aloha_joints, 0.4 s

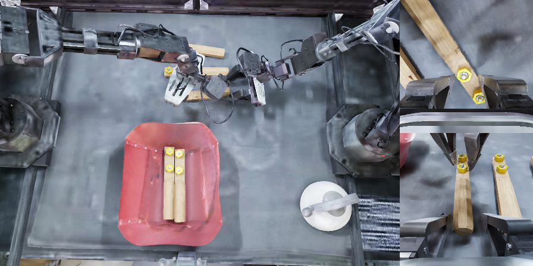R joints -42 19 51 119 47 -158, 145 -92 22, -11 84 -53, 99 12 -1, 40. L joints 16 29 -1 -2 62 40, 122 28 34, -2 0 -100, -91 40 2, 31. Camera -246 -27 831, 30 1 -95, 3 -100 0
[0.281, 0.505, -0.020, -0.034, 1.078, 0.696, 0.50, -0.730, 0.325, 0.886, 2.075, 0.812, -2.762, 0.64]

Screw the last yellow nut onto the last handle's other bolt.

[0.284, 0.491, -0.008, -0.009, 1.052, -0.205, 0.52, -0.729, 0.325, 0.886, 2.075, 0.812, -2.762, 0.63]
